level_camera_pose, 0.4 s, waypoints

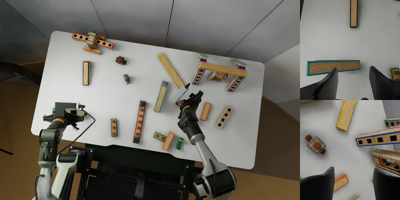R 194 1134 129, 21 85 49, 53 -52 67, 47. L -357 1067 70, -3 89 46, 100 4 -1, 46. Camera 1295, 0 99 11, 100 0 0
R549784282521585549553448567047 L411767267497589546600504499046

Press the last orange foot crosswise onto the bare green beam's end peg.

R558789280514589542588469537048
